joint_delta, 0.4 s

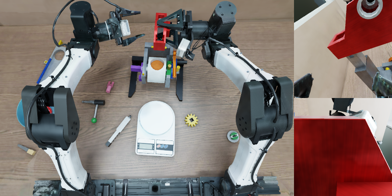R joints 9 122 90 40 -80 -84, 477 -20 301, 4 100 0, -1 0 100, 59. L joints -5 122 93 19 68 46, 521 47 279, 28 -96 -7, -78 -18 -59, 63. Camera 65 26 792, 35 0 -94, -3 -100 -1

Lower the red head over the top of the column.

R499505487539502500459 L500500500500500500501
